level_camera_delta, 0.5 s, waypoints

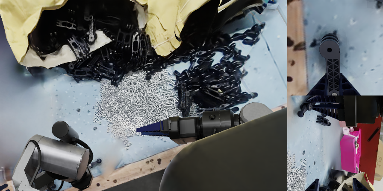R -3 868 183, -95 31 -6, -31 -95 -2, 40. L -170 976 102, 0 100 0, -45 0 89, 14. Camera 998, 0 95 31, 100 0 0

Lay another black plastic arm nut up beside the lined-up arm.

R500500500500500500501 L500502500500500500515
